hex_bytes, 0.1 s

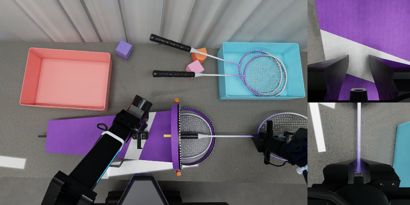R 440 817 3, -22 92 32, -3 -33 94, 7. L -7 807 44, 24 97 -1, -1 -1 -100, 31. Camera 897, 3 98 17, 100 -3 0

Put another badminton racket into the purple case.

8E67FC8417F77FB825FFF8008008008008008009E1
